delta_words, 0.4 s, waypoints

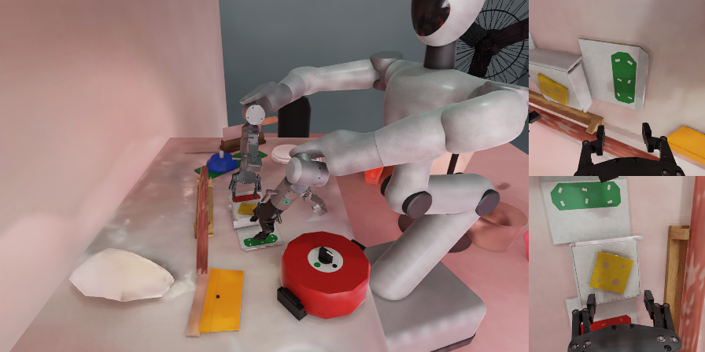R -69 560 847, -12 96 -25, -97 -17 -20, 63. L -26 564 681, -45 85 28, 20 41 -89, 49. Camera 646, 0 51 86, 100 1 0

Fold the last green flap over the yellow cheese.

R left 7 up 1 away 33 tipaway 2 ccw 23 tipleft 12 open 1 L right 0 close 1
